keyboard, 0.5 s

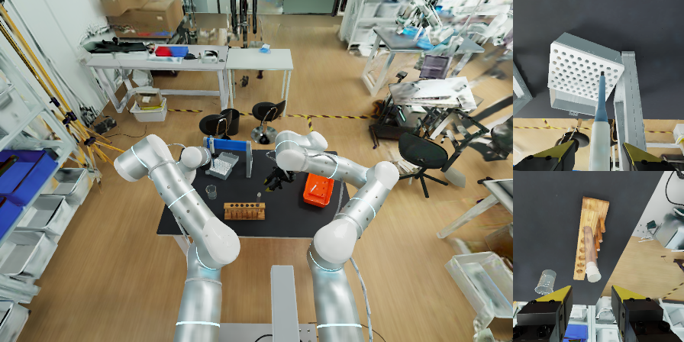R 70 995 704, -58 80 -10, 17 0 -99, 38. L -268 1057 987, 6 72 70, -100 1 7, 39. Camera 1269, 1 77 63, 100 -2 0

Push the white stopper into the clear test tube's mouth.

R> a4 f2 s1 x38
